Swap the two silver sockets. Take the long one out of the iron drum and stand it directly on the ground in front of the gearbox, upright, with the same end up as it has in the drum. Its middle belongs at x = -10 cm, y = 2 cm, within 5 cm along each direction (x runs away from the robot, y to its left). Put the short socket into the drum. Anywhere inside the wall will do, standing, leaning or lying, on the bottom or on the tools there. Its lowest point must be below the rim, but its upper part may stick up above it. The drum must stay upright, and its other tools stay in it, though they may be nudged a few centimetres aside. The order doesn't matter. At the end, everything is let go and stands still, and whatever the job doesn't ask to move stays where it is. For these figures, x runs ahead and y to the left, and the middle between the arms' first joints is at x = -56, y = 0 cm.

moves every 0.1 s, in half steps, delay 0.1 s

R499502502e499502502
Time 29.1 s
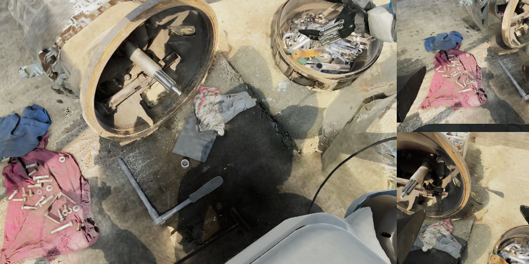C574 R562702378433559546556498583102e657663265 L393703226485559579598499519102e474670110

R498512510497504503500e499506506
R497524523496510505500e496510514
R497538531493514506500e495516522
R495552537488518508500e492520529
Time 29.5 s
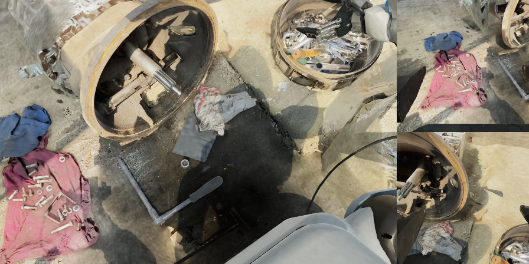C574 R562705381434558548560502580102e657665267 L393703226485559579598499519102e474670110

R497566542486520507500e489520535
R500582544483522503500e487520540
R505594544482526501500e485520544
R511604540480526496500e483516547
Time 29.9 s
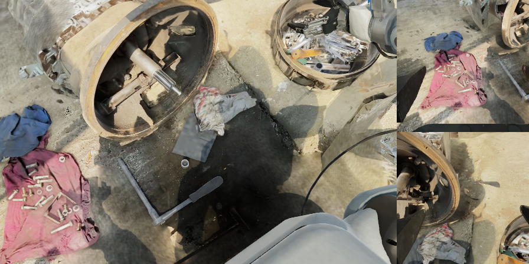C574 R562720390440561552572512569102e655669274 L393703226485559579598499519102e474670110

R520612533478526490500e483512549
R531616529480528487500e483508549
R544618519479528482500e482504547
R557616510480528476500e482498547
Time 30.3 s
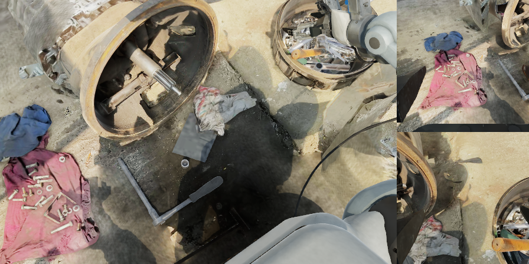C574 R567743396456573553585515550102e651671284 L393703226485559579598499519102e474670110

R572606506480526471500e482494545
R581596499482524472500e484490541
R593580497485524469500e486486536
R598566491485522469500e486486531
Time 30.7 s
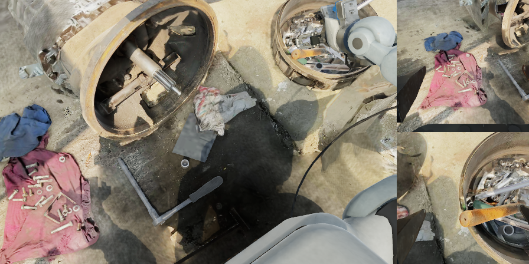C574 R582764397482586548595503531102e648669292 L393703226485559579598499519102e474670110

R594550489489518471500e489484526
R589538491490516474500e490486522
R575526489492514479500e493488516
R558514493497510483500e495490511
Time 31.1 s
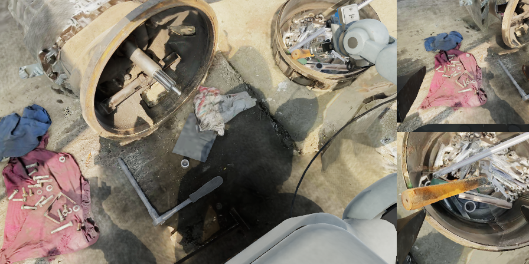C574 R601774394505591541597486519102e646667297 L393703226485559579598499519102e474670110

R535508496498506490500e497494507
R513502499e498498504
R505498502
hold
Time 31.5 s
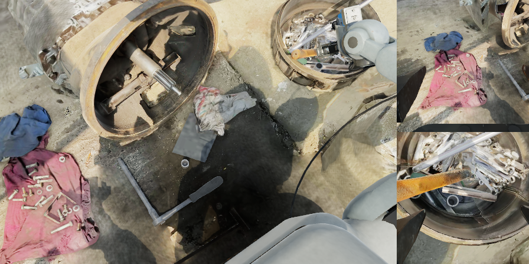C574 R607775393512591539597480515102e645666298 L393703226485559579598499519102e474670110

hold
hold
R499506502495496502460
R497512503489492504460
R498516505489492504460
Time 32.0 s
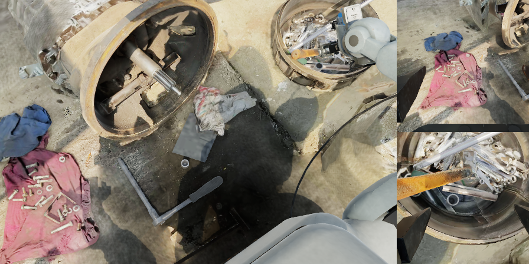C574 R607776394511592537597482518082e645665299 L393703226485559579598499519102e474670110

R500518504488492503469
R503512503490494502481
R507506505493496501491
R501508503495496502500
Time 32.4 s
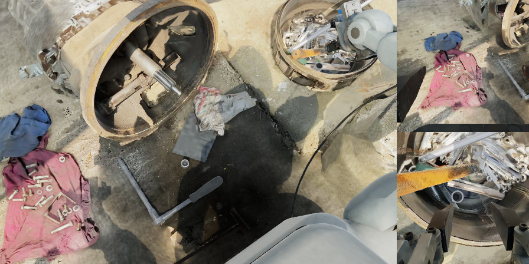C574 R606779394506595530596486525043e642662304 L393703226485559579598499519102e474670110

R503506503495496502500
R501508503493496501500
R502506505494496499500
R502506505495496502500
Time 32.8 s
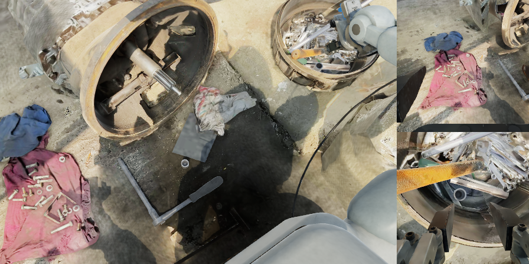C574 R606781394504596526595489528042e640658308 L393703226485559579598499519102e474670110

R498506504495496502500
R498512504490492502500
R494514504488490503500
R501514507488490503500
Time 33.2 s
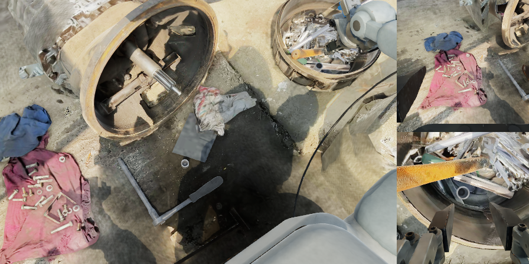C574 R605783394500598520594493533042e636655313 L393703226485559579598499519102e474670110

R504512511490492502500
R507514510490492502500
R503514508488490503500
R506534507490494498500
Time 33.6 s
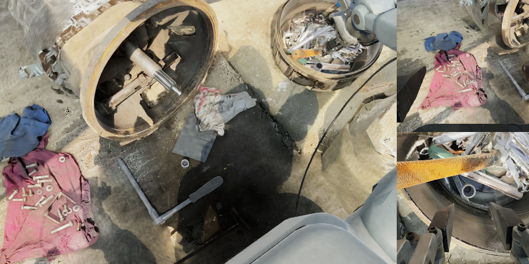C574 R604786395495599511592500539042e628653320 L393703226485559579598499519102e474670110

R506548507493498495500
R501552498495500498500
R504542502496500498500e455516528
R501534503497500497500e456510526
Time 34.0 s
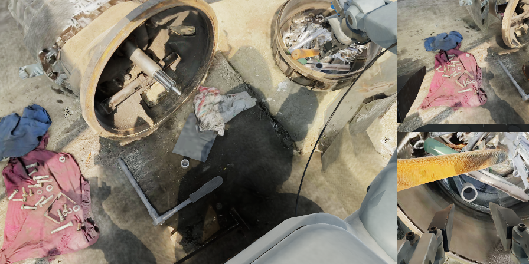C574 R604795395496600506591501541042e619656327 L393703226485559579598499519102e474670110

R505524502
R504520502499500497500
R503520499
R498518499498498499500e469506517
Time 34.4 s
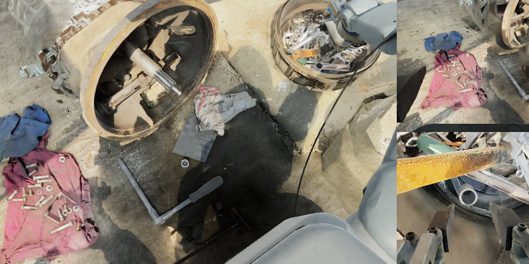C574 R605800396498600505591500540042e613658330 L393703226485559579598499519102e474670110

R498516499e467504516
R502512501497498497500
R501512503
R499508502
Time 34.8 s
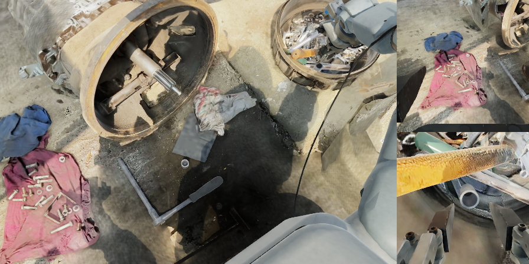C574 R604803396499600503591500541042e608660333 L393703226485559579598499519102e474670110

hold
hold
R496502498
R496502498
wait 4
R498518499
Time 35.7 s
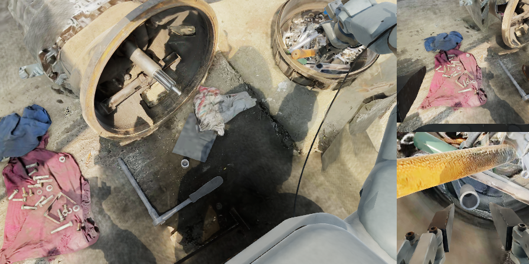C574 R604804396499600503591500541042e607661333 L393703226485559579598499519102e474670110

R498532499
R501534498
R504516502
R503512503
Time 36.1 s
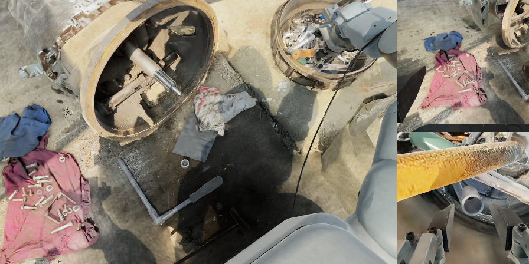C574 R604809395499600503591500541042e604665334 L393703226485559579598499519102e474670110

R498514504e478512506
R499518502e475512507
R507514499
R508512501
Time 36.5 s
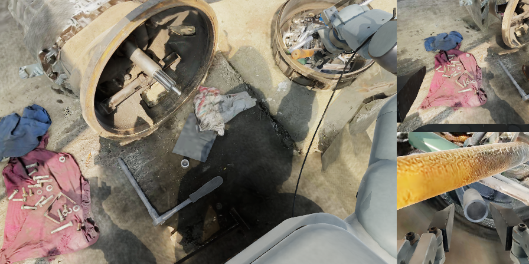C574 R603812395498600503591500541042e601668334 L393703226485559579598499519102e474670110

R504514500
R502514501
R499506502
hold
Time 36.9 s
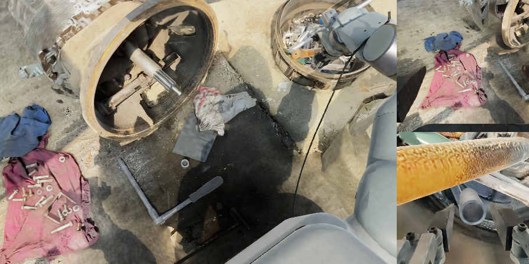C574 R604815395499600503591500541042e600670334 L393703226485559579598499519102e474670110

hold
hold
hold
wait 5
R502500501500500500460
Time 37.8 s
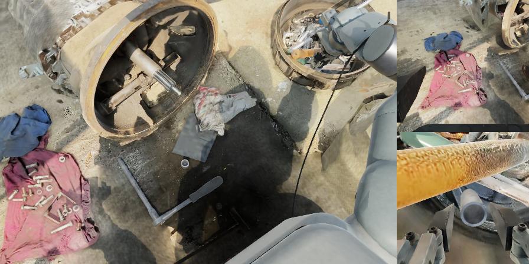C574 R604815395499600503591500541042e599671334 L393703226485559579598499519102e474670110

R502500501500500500460
R501502498499500502471
R501502498500500500474
R501502498500500500474
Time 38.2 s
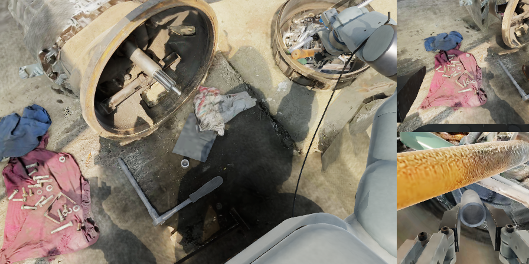C574 R604815395498600503591500541027e599671334 L393703226485559579598499519102e474670110

R501502498500500500474
hold
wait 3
R501454498
R501406498
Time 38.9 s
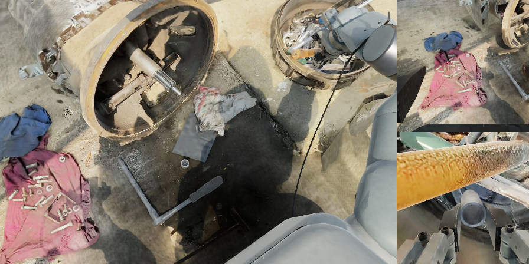C574 R604813395499600503591500541027e601668334 L393703226485559579598499519102e474670110

R498380504
R491384496
R490386493
R494384493
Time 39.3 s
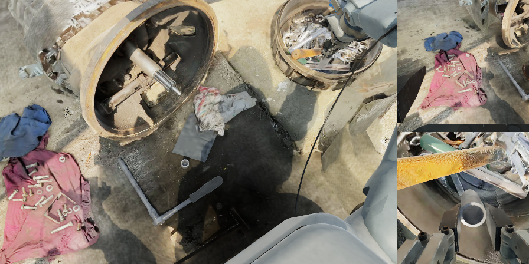C574 R605788395500600503591499541027e613647330 L393703226485559579598499519102e474670110

R482392477503500503490e528400471
R474400460504498502490
R462444442499496502490
R451480439498494504490e505454483
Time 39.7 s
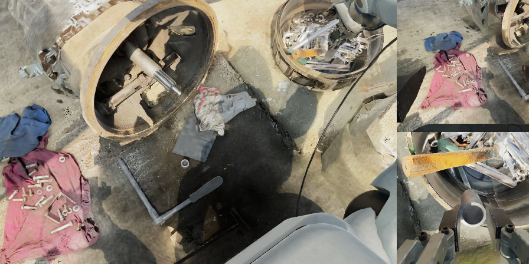C574 R602770391499600505591499541027e619632325 L393703226485559579598499519102e474670110

R450494434497494501490e493460490
R472494459
R467498461499496502490
R459502454502496501490e490476498
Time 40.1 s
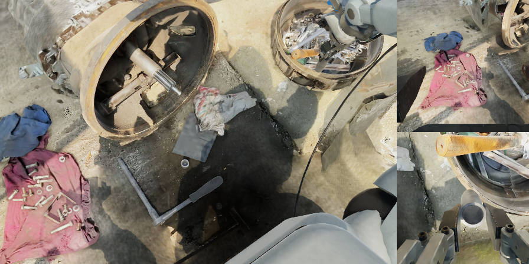C574 R594769381498600505590500544027e619625323 L393703226485559579598499519102e474670110

R448504440499496502490e484474502
R469502456
R467506461498496499490
R457508459500494500490
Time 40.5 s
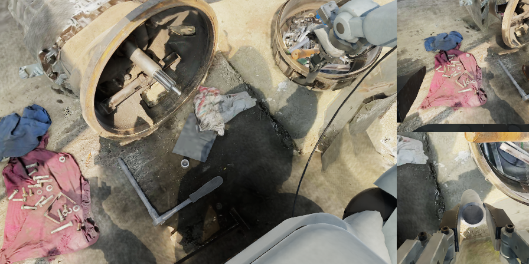C574 R586769372498600505589500546027e618622322 L393703226485559579598499519102e474670110

R443508446499494502490
R462506463
R459510464498496499490
R453512464500494500490e470498518
